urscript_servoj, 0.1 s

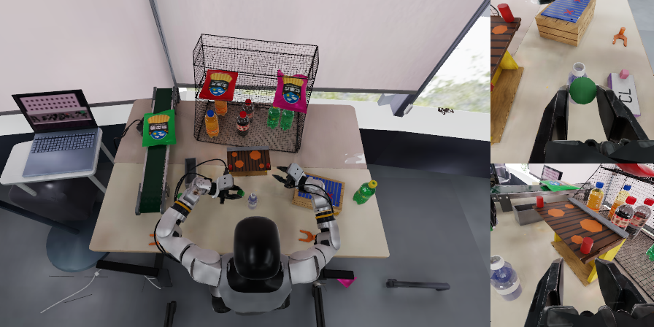R joints -39 -44 10 8 28 20 51, 387 -104 166, 54 78 -31, 84 -52 14, 31. L joints -54 58 -42 4 -47 20 -59, 308 44 140, 7 -88 -47, -100 -8 0, 26. Camera -146 44 1126, 51 -2 -86, -1 -100 2
servoj([-0.6816, -0.7757, 0.1739, 0.1433, 0.4968, 0.3571, 0.8973]) # right
rq_move(158) # right
servoj([-0.9435, 1.0205, -0.7300, 0.0690, -0.8203, 0.3530, -1.0340]) # left
rq_move(174) # left

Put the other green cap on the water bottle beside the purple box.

servoj([-0.7417, -0.7658, 0.1809, 0.1967, 0.5208, 0.4425, 0.8926]) # right
rq_move(155) # right
rq_move(255) # left
